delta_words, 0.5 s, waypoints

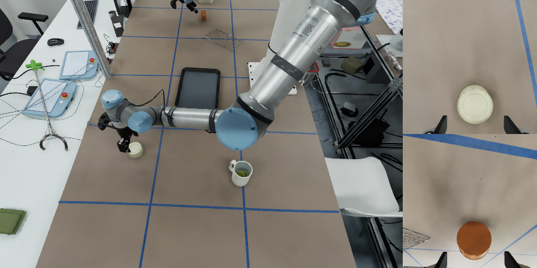R -36 925 1751, 70 71 10, -14 0 99, 88. L -322 932 581, 0 100 0, 25 0 97, 88. Camera 1008, 0 83 56, 100 0 0

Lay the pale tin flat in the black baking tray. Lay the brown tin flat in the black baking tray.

R near 1 tipaway 0 L left 4 down 4 away 6 tipaway 0
